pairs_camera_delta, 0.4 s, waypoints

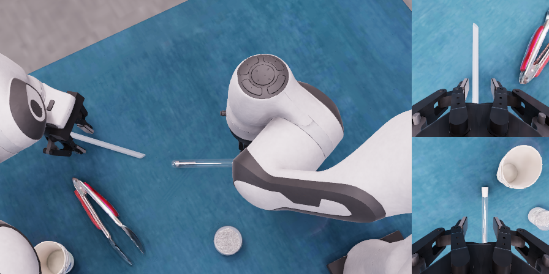R 78 7 1005, 0 27 96, 0 96 -27, 44. L -269 3 1114, 35 38 86, -30 91 -28, 38. Camera 1112, 0 -28 -96

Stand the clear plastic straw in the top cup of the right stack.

R: position x=+116 y=-48 z=-36 rotation rx=-0.2 ry=-0.6 rz=-0.9 grip=-1 | L: position x=-1 y=-2 z=+21 rotation rx=+1.2 ry=-1.1 rz=+0.1 grip=+1
